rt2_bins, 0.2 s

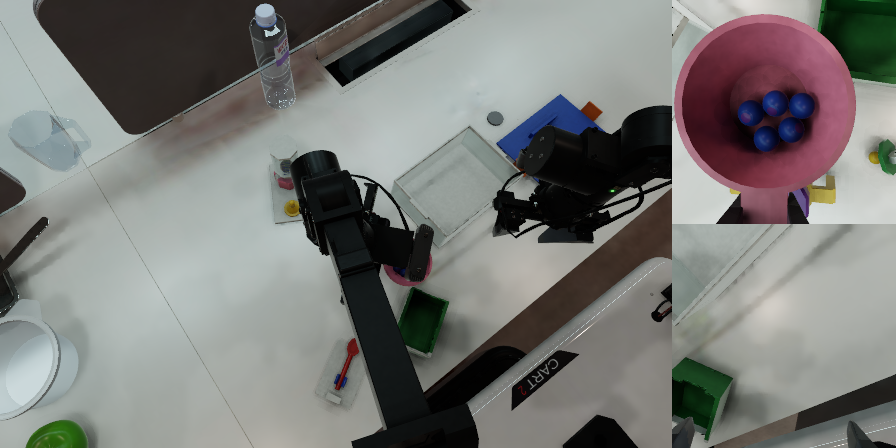R 239 -74 136, 6 20 -98, -61 -77 -20, 76. L 342 123 124, -13 -37 -92, -65 74 -20, 20. Camera 206 291 772, 30 -21 -93, -57 -82 0

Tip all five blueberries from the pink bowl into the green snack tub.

0 128 128 128 128 128 128 40 118 114 121 132 119 78 236
